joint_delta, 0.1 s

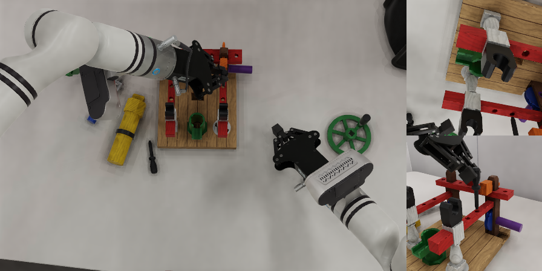R joints 1 113 -117 -66 -58 -21 70, 402 -92 52, 69 57 -44, 64 -77 0, 0. L joints -54 -97 115 53 92 57 52, 460 21 142, 22 -60 -77, 94 34 0, 11. Camera 105 10 1018, 27 3 -96, 10 -99 0

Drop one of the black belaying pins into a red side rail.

L502495500493499496508489
